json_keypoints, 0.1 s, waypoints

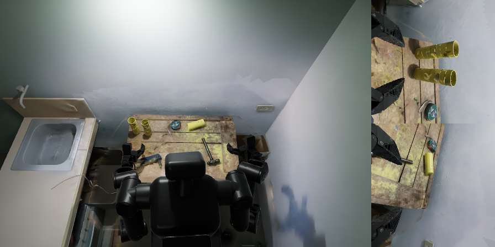R 368 -331 195, 77 23 -59, 26 -96 -3, 95. L 426 305 88, 84 -9 -53, -11 -99 -2, 74. Camera -161 2 1396, 48 -2 -87, -5 -100 0
{"right": {"points": [275.7, -358.1, 266.0, 353.3, -275.5, 196.5, 383.3, -386.1, 193.1]}, "left": {"points": [325.1, 315.4, 151.6, 420.8, 258.6, 86.8, 431.3, 351.5, 88.3]}}

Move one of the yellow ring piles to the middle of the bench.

{"left": {"points": [358.1, 273.7, 104.4, 453.9, 217.6, 40.4, 463.9, 307.2, 40.3]}}
